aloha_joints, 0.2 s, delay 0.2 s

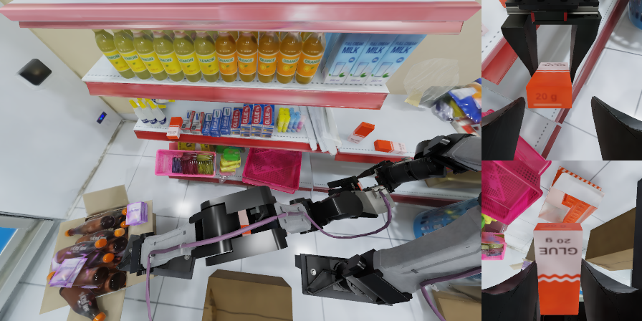R joints -35 118 72 -54 -21 23, 278 -374 418, 8 38 -92, -86 -45 -26, 41. L joints -72 144 89 43 -13 12, 241 -332 442, 50 -84 -21, -86 -45 -25, 69. Camera 58 4 976, 45 8 -89, 10 -99 -4
[-1.261, 2.508, 1.551, 0.744, -0.227, 0.213, 0.80, -0.611, 2.065, 1.259, -0.937, -0.365, 0.410, 0.47]

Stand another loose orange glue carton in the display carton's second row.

[-1.250, 2.530, 1.590, 0.740, -0.215, 0.215, 0.57, -0.611, 2.065, 1.258, -0.937, -0.365, 0.410, 0.40]
